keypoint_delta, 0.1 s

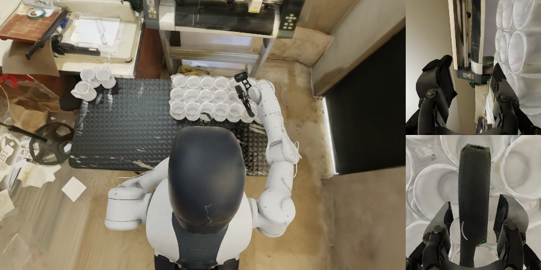R 247 1105 602, -19 88 43, 91 -1 42, 56. L 29 1042 432, 38 0 92, 0 100 0, 46. Camera 1220, 1 95 30, 100 -1 0

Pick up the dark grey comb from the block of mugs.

R500508498504500502496501498 L500500500500496500500505500
